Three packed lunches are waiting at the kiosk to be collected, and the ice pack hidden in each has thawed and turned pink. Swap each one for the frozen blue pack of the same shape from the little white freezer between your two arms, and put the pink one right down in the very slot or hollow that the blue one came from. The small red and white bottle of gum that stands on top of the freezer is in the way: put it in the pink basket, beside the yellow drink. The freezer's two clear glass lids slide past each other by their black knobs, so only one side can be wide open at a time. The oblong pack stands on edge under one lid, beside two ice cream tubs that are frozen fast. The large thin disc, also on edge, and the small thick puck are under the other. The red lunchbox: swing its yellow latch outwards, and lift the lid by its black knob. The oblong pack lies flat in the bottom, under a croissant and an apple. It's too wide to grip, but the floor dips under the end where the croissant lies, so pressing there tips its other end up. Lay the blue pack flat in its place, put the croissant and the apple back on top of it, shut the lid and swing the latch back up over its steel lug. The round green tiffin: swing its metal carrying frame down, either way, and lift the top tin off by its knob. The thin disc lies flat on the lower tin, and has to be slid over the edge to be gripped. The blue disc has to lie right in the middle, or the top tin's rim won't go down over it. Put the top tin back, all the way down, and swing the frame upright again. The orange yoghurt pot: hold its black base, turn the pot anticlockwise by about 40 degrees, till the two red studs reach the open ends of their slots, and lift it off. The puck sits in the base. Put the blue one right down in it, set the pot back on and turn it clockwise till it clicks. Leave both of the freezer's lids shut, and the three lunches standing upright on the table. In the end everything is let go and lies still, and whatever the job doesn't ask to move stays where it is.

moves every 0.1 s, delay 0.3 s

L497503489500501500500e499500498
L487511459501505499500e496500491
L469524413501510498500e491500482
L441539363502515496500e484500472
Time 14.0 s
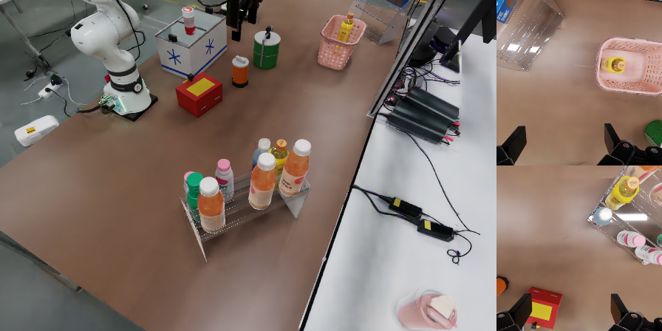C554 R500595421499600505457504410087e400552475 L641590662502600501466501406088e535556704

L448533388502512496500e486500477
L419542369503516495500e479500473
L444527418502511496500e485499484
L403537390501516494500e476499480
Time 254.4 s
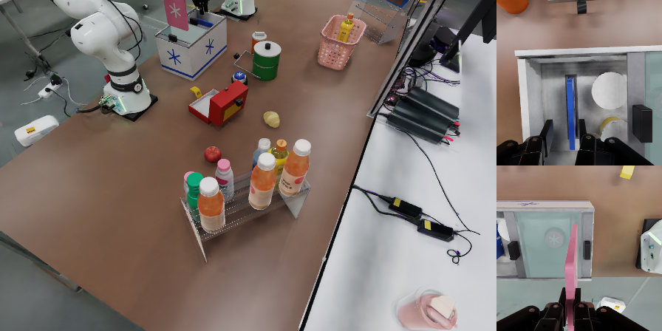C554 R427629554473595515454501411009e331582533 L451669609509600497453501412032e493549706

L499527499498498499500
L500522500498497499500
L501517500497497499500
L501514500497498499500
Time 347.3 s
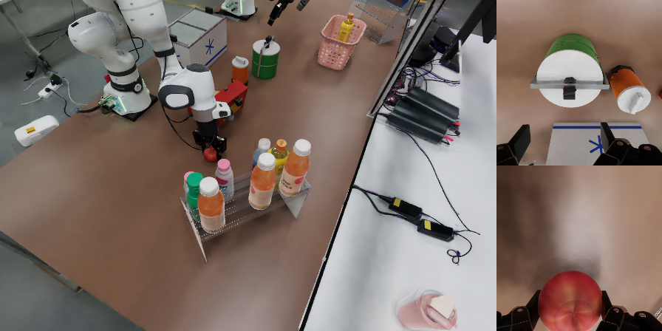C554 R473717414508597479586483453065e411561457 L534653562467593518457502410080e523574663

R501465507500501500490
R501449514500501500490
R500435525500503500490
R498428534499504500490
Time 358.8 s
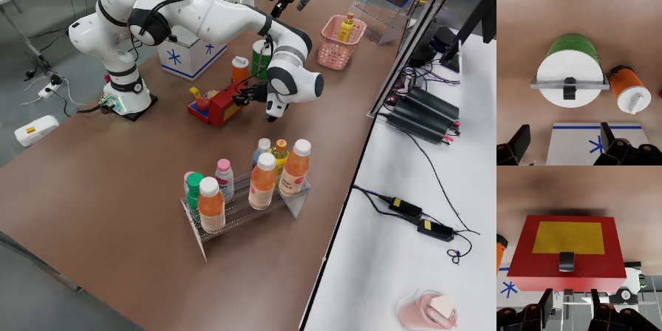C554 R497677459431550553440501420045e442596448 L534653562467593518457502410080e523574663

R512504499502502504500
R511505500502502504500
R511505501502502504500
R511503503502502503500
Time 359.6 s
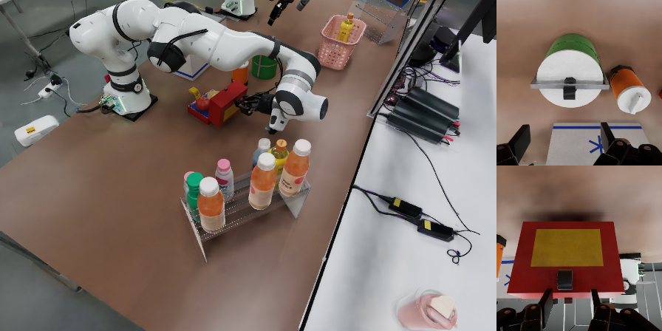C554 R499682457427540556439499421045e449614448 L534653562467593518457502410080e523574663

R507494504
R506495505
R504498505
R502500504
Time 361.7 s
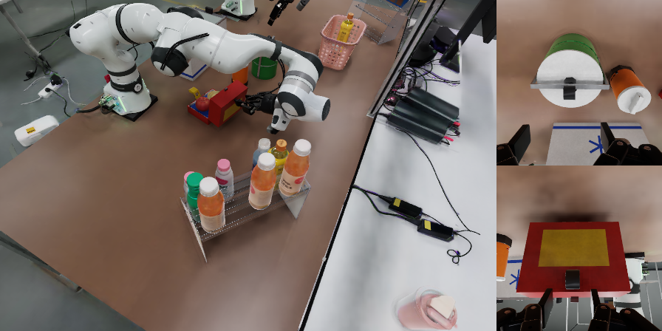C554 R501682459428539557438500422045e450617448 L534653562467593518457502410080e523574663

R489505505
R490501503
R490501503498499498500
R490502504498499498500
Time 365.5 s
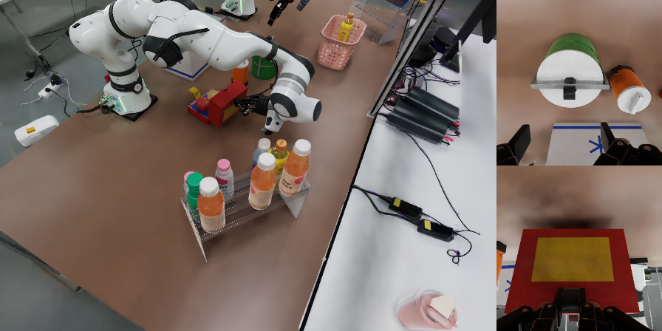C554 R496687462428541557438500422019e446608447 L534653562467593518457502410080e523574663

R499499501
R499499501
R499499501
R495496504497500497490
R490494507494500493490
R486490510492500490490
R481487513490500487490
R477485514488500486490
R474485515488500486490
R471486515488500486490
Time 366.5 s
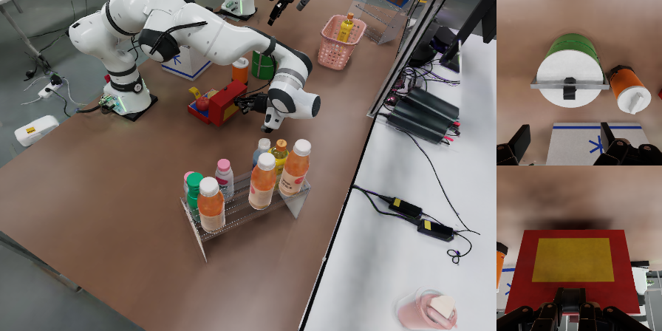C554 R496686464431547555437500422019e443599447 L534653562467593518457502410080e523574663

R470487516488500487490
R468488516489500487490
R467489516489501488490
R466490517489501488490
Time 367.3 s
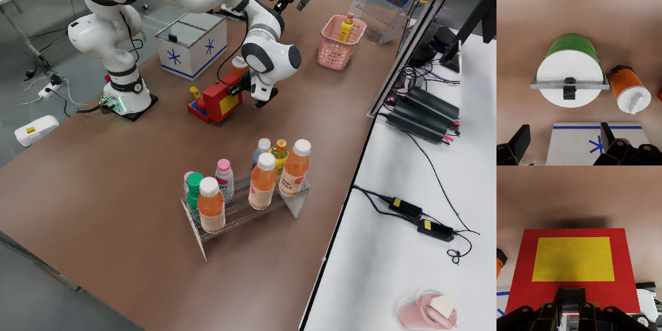C554 R488680471446572543438500421019e424569458 L534653562467593518457502410080e523574663

R467495515489501487490
R467497515489501487490
R468497515489501487490
R468499514489501486490
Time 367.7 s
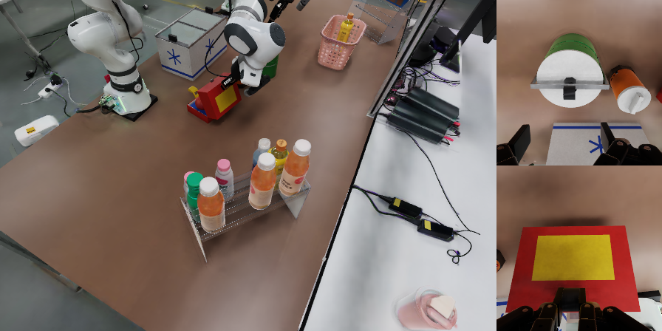C554 R482678476455582536438500422019e412558469 L534653562467593518457502410080e523574663

R469499514489501486490
R471500513489500486490
R472500512489500486490
R473500512489500487490
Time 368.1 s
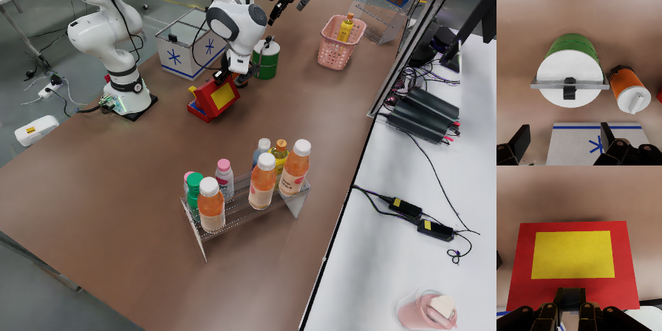C554 R476677480465589528438500422019e400552482 L534653562467593518457502410080e523574663

R473500512490500488490
R473499513492500490490
R473499513494499492490
R475499512495499494490
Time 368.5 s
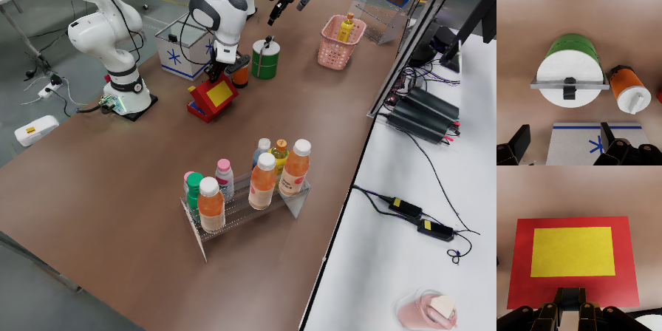C554 R470678485475595520437500422019e388550495 L534653562467593518457502410080e523574663

R476499511496499495490
R478500511497500496490
R479501512498500496490
R479502512498500496490
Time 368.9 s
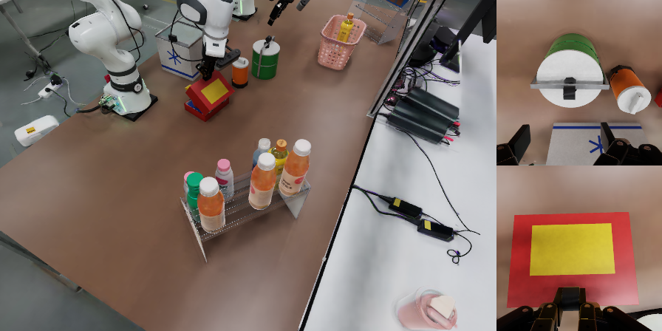C554 R463680490479596516437499422019e378551504 L534653562467593518457502410080e523574663

R479503513498499496490
R479505512498499496490
R480506512498499496490
R481508511498500496490
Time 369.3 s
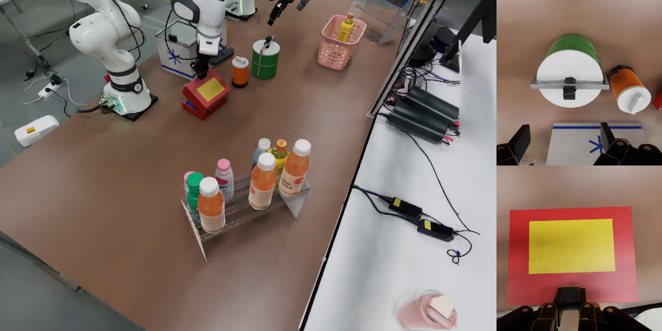C554 R456681495479597516437499422019e371552508 L534653562467593518457502410080e523574663

R482509511498500496490
R483510511498500496490
R483511511498500496490
R485512509498500496490
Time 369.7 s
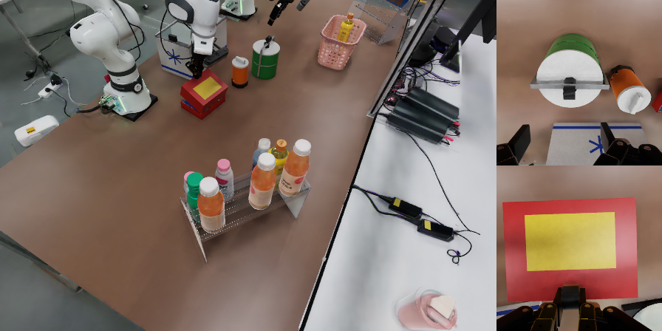C554 R452684498479597516438499422019e367553510 L534653562467593518457502410080e523574663

R487511508498500496490
R489509506498500497490
R493505504498501497490
R495504502498501497490
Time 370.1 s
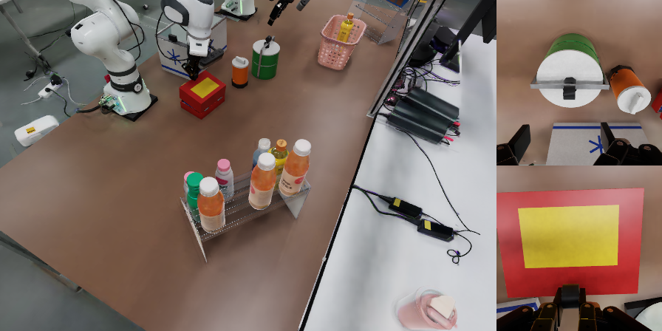C554 R447689502480597515438499422019e364554511 L534653562467593518457502410080e523574663

R496504502499501497490
R495505503499501497490
R495506503499501497490
R494507503499500497490
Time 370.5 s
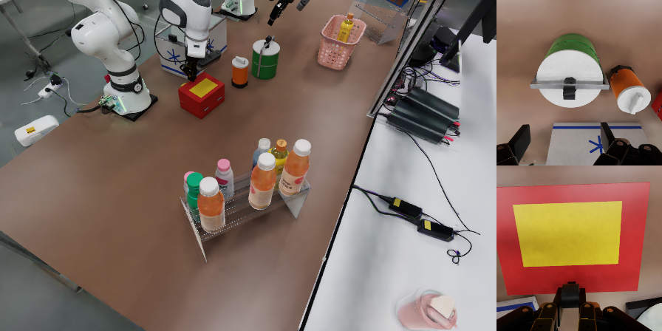C554 R445691503480597515438499421019e363554511 L534653562467593518457502410080e523575663

R495505503499500497490
R497503502e489505507
R497502501
R497502501
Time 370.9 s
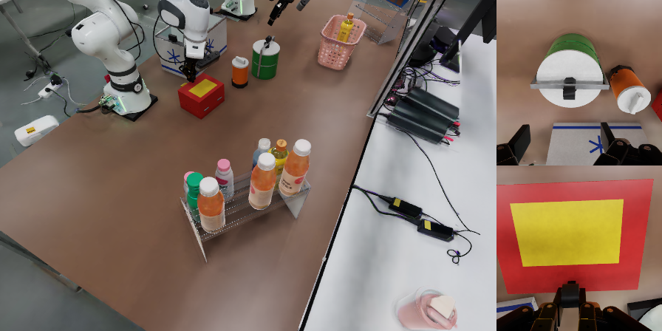C554 R444692504480597515438499421019e363554511 L534653562467593518457502410080e523575663

R497502501
R497502501
R497502501
R498502501
R498502501
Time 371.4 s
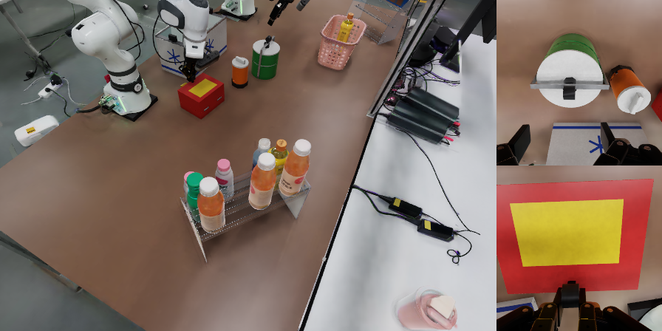C554 R444692504481597515438499422019e363554511 L534653562467593518457502410080e523575663

R498502501
R498502501
R498502501
R498502501
R498500500
R499498500
R499498500499500498526
R499498500499500498526
R499498500499500498526
R500497499499500498517
R502496498
R502496498
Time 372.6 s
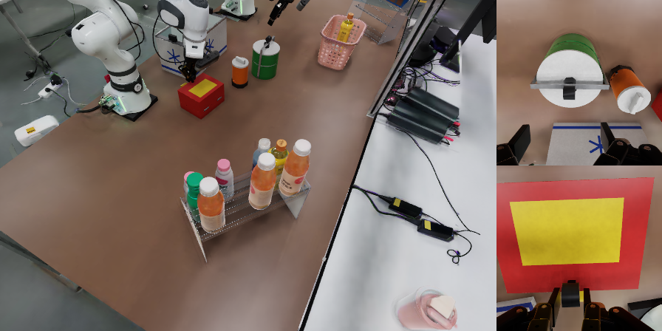C554 R443693504480597515438499421034e362554512 L534653562467593518457502410080e523575663

R502496497
R501497497
R500498498
hold
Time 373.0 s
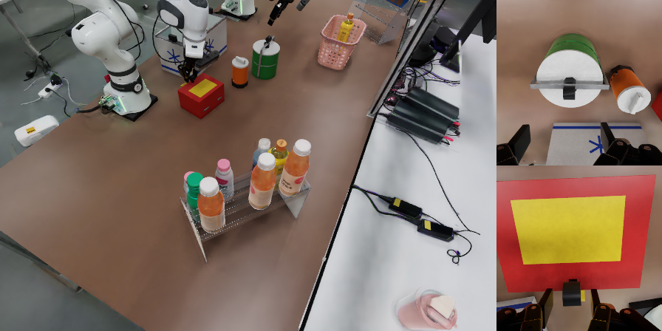C554 R443692505481597514438500422045e361555512 L534653562467593518457502410080e523575663

hold
hold
R502491499
R504481498
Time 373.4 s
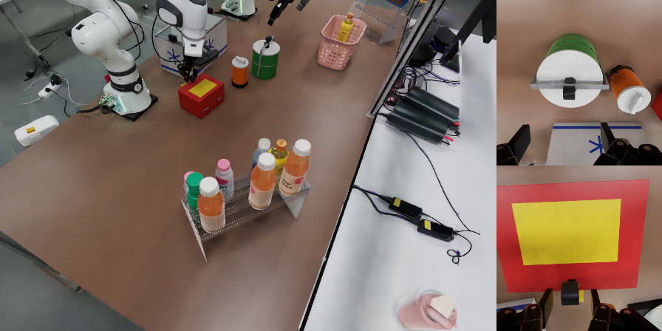C554 R443692504483598513438499422045e359556514 L534653562467593518457502410080e523575663

R504473498
R505468497499500500500
R494470501494499503500
R482474506489498506500
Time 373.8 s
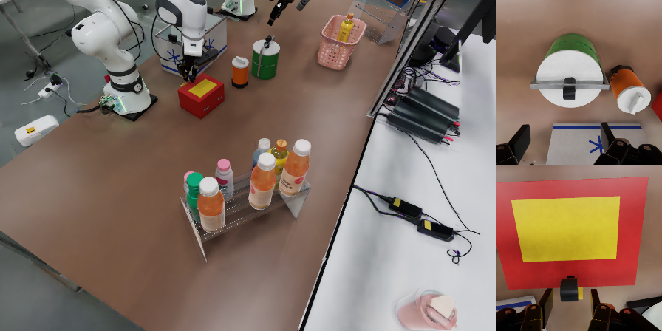C554 R443690504482597514438500422045e358557514 L534653562467593518457502410080e523575663

R474491509485498508500
R472506512483498508500
R472522511483498508465
R474530508485498507465e510496501
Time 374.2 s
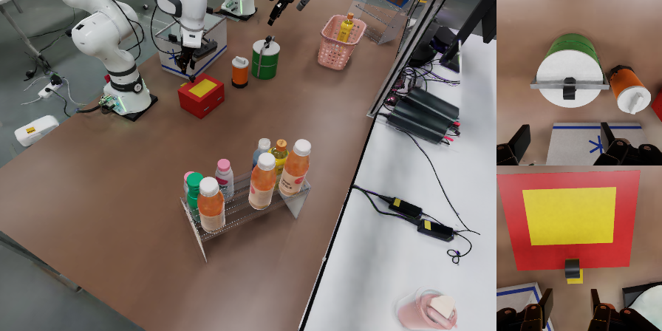C554 R439683508477597511439495421045e350561518 L534653562467593518457502410080e523575663

R477532507487499507468e519492500
R487526507492500505484
R492524511495501504488
R494522514498501504489
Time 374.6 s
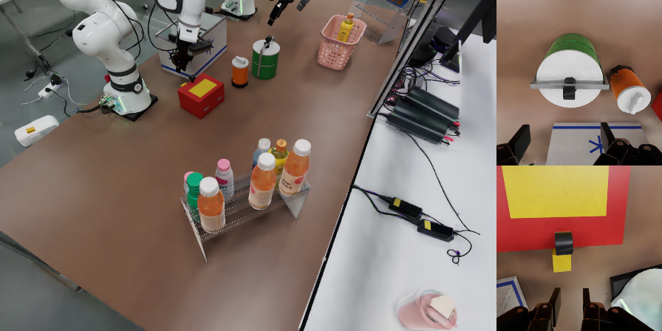C554 R431688510471596497442480421019e346563520 L534653562467593518457502410080e523575663

R495522515499502504490
R495521516499502504500
R496519516500502503500
R498517516501502503500
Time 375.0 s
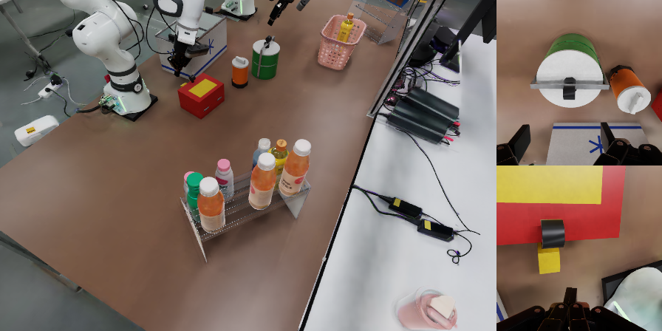C554 R426693510468594487444471422000e347564521 L534653562467593518457502410080e523575663

R499515516501502503500
R499514516501502503500e529487495
R499513517501502502500e529488496
R501511517
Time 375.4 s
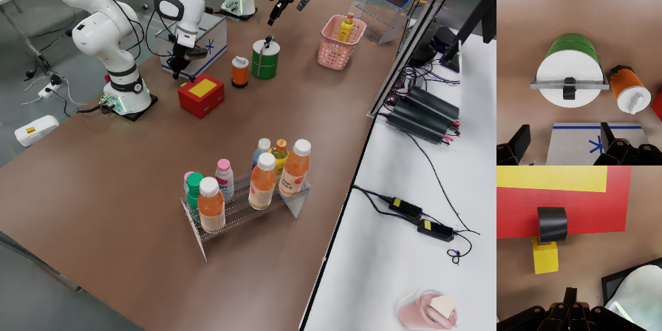C554 R424697511466593484445467423000e351562521 L534653562467593518457502410080e523575663

R503508518
R504506517503501501500
R505505517503501501500
R505504517503501501500
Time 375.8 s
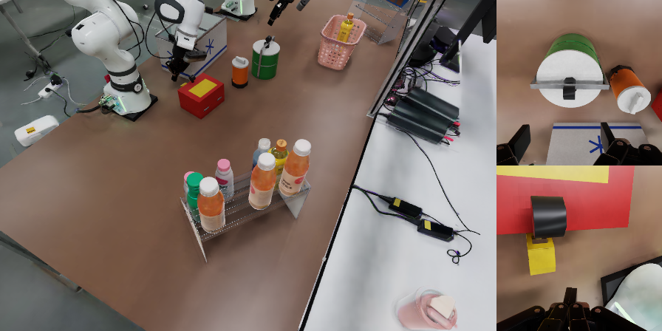C554 R422700511464592482445464424000e353561523 L534653562467593518457502410080e523575663

R505504517503502501500
R505504517503502501500
R503504515503501502500
R499504511503500503500
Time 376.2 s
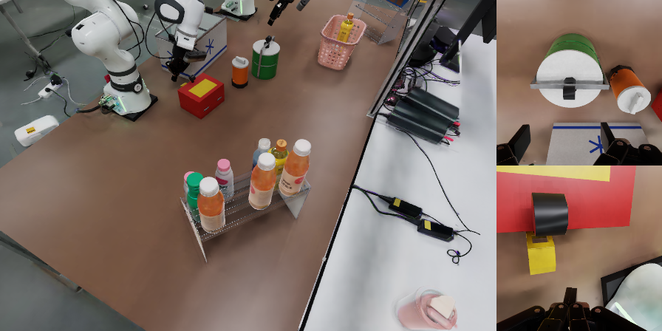C554 R422700511465592482445464424000e354561522 L534653562467593518457502410080e523575663

R496503506502500503500
R494502501500500503500
R496501498
R498500497
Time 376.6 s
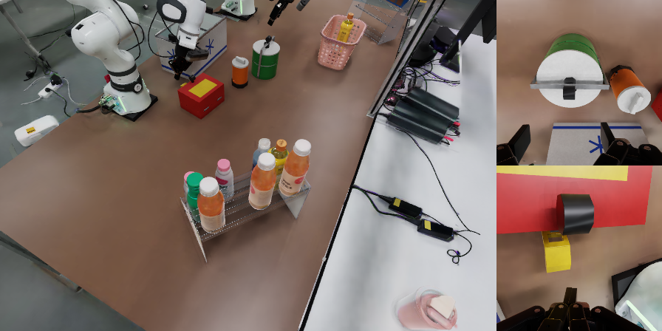C554 R425701515465593485443467424000e357560521 L534653562467593518457502410080e523575663

R500499497
R500499497
R501499498
R501499498
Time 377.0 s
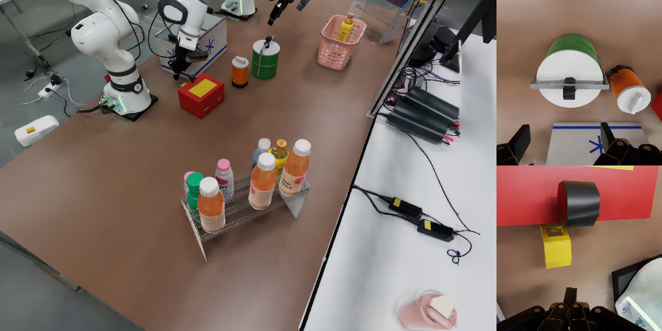C554 R423702516463592486444466424000e360558520 L534653562467593518457502410080e523575663

R501499498
R501499498
R501499498
R501499498
R501499498
R501499498
R502503498500499497500
R504508499499498494500
R503522499499498494500
R499534499499499495500
R495532500
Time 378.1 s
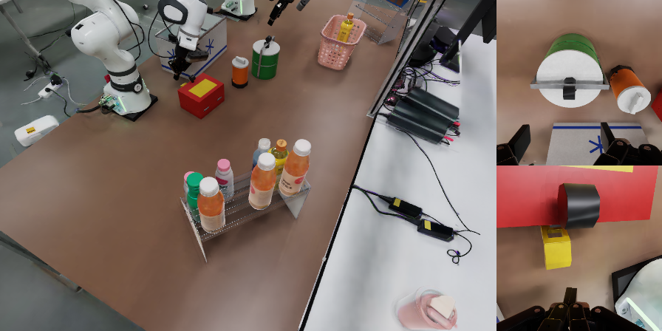C554 R425702516465592485444466424000e361558520 L534653562467593518457502410080e523575663

R495524502503501501500
R499514503505502503500
R503505501503501501500e513497499
R506500499501499498500e498502503
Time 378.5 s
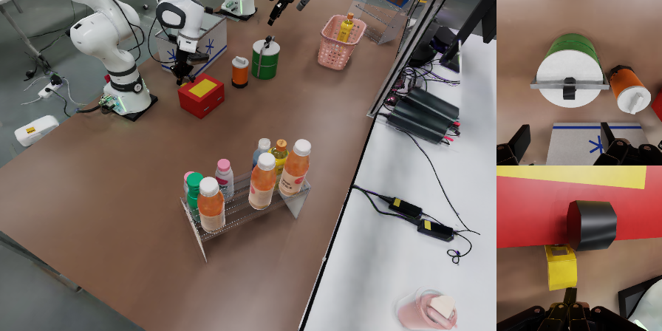C554 R426709513471594480444466424000e364558522 L534653562467593518457502410080e523575663

R509496497498496495500
R512494495496495493500
R514492492495494491500
R515492490494495490500
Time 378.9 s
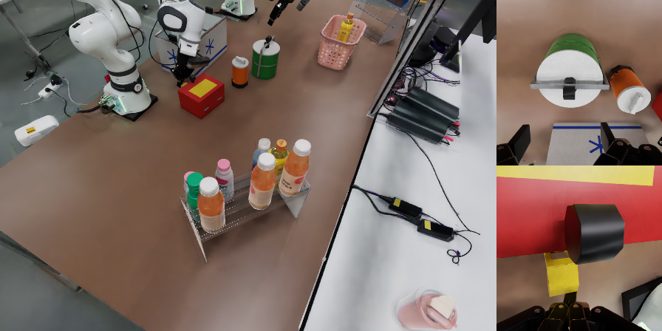C554 R427710513470594482443467425000e368557521 L534653562467593518457502410080e523575663

R515492488494496490500
R514493486494497491500
R513494486495498492500e471515514
R512494486495498493500e474515513
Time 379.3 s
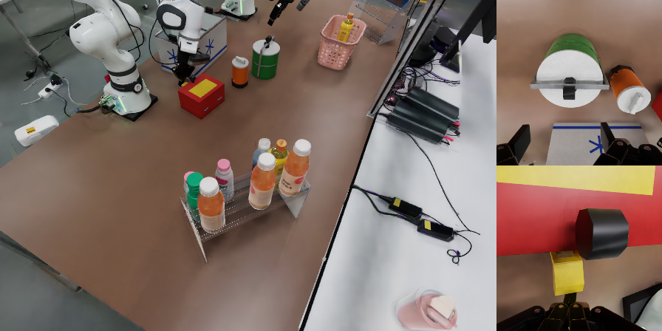C554 R430708513476594478444468424000e364559523 L534653562467593518457502410080e523575663

R508496488496498494500
R505497490497498495500
R502499492498498497500
R500500493499498497500
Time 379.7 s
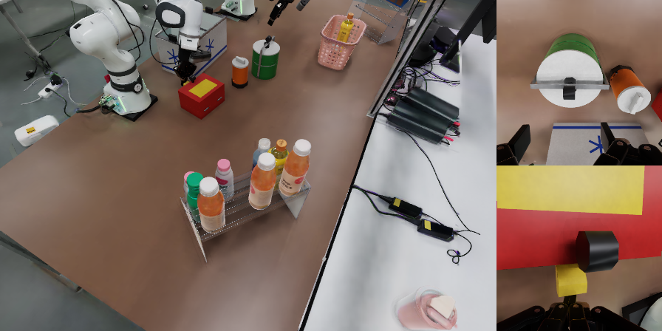C554 R433707511481595474443468424000e360561525 L534653562467593518457502410080e523575663

R499500494
R499500494
R500500495
R501500497
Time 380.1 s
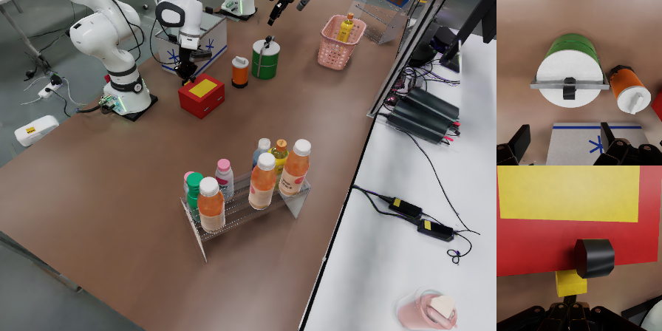C554 R434706510482595473443467424000e358562526 L534653562467593518457502410080e523575663

R501500498
R502500499
R501500499
hold
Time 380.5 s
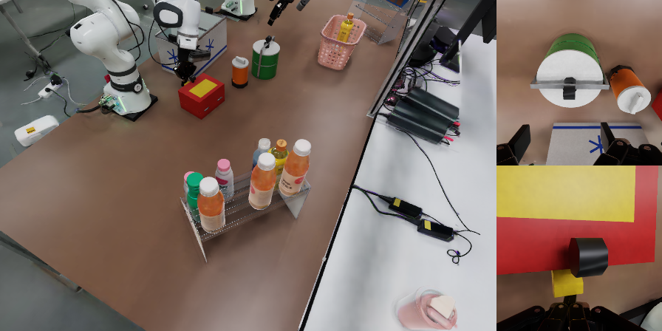C554 R433706509484595472444468424000e356563526 L534653562467593518457502410080e523575663

hold
hold
R496494505
R491488508
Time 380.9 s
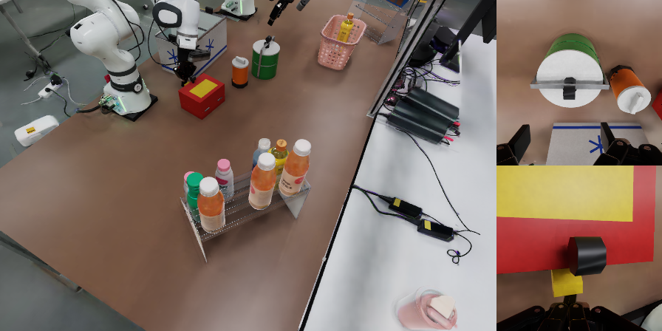C554 R433706508485595472444468424000e354563526 L534653562467593518457502410080e523575663

R492465507500501501514
R492444505
R499436500499500501521
R506434494498499500509
R509442490497499500527
R508450487497500501520
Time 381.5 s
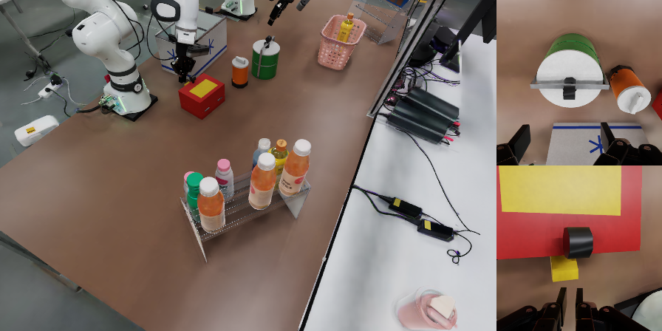C554 R432699510484595474443470424014e346566524 L534653562467593518457502410080e523575663

R507456486497501503537
R506459486497501504523
R507459486497501505537
R508458485498502505525e508500511
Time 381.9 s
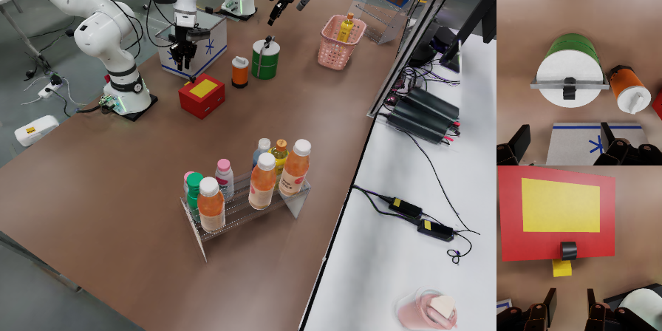C554 R436681509488596474443472422042e333574522 L534653562467593518457502410080e523575663

R505468487498502505519e509499510
R501478488497502504508
R497486489497502504500
R495490490496502504500
